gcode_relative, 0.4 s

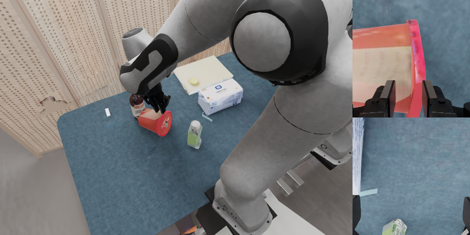R 260 -88 236, -6 36 -93, -99 -10 3, 85. L 410 332 156, -17 -11 -98, -83 -52 20, 23. Camera -70 548 793, 51 -32 -80, -53 -85 0

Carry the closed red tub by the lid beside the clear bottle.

T2 G91 G1 X-1.5 Y0.2 Z-7.5 A0.0 B0.0 C0.0 S23.3
